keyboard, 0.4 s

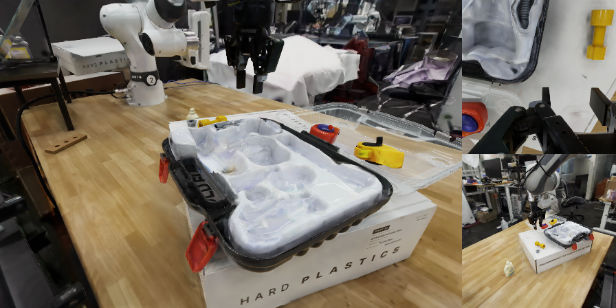R 37 119 496, -2 100 0, -65 -1 76, 44. Camera 330, 0 50 87, 100 0 0

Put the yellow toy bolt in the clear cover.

> a22 r1 w8 e1 x1
